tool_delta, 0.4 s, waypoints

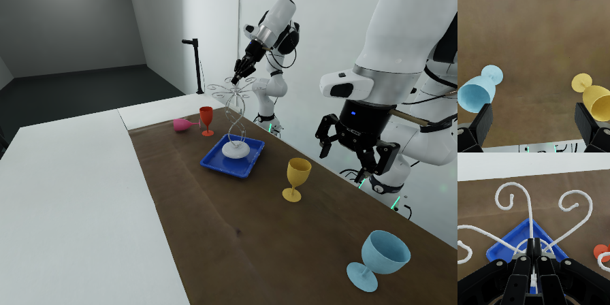R 24 215 815, -60 76 -25, -41 -2 91, 5. L 249 280 327, 0 100 3, -45 -3 89, 88. Camera 616, 0 58 81, 100 1 0

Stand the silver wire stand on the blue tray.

R486504511503505499495
